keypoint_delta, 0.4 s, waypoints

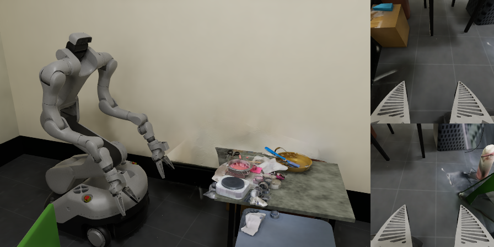R -303 1056 1534, 46 86 -20, -41 1 -91, 119. L -115 1058 1939, 44 87 -21, -44 0 -90, 119. Base. Camera 842, 0 34 94, 100 0 0

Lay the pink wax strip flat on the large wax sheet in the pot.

R500500500 L500500500502500504498500496 B519493495
